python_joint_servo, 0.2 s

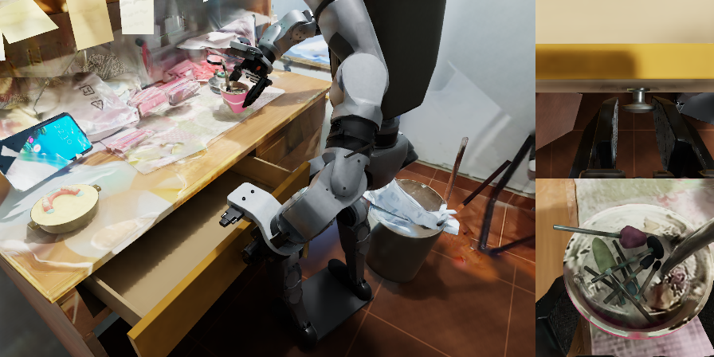R joints -62 -2 67 24 30 25 30, 199 185 139, -12 79 -60, 99 16 1, 68. L joints 39 15 59 56 -5 -30 -61, -121 359 39, 51 19 -84, 33 -95 -1, 23. Camera -422 548 467, 63 -47 -62, -59 -81 0
right.servo_j([-1.074, -0.027, 1.178, 0.427, 0.519, 0.436, 0.528])
right.gripper.move(0.068)
left.servo_j([0.683, 0.266, 1.038, 0.983, -0.095, -0.516, -1.069])
left.gripper.move(0.023)

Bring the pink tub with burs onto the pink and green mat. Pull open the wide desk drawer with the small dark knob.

right.servo_j([-1.053, 0.009, 1.191, 0.521, 0.499, 0.362, 0.544])
right.gripper.move(0.027)
left.servo_j([0.679, 0.277, 1.044, 1.040, -0.101, -0.537, -1.088])
left.gripper.move(0.000)
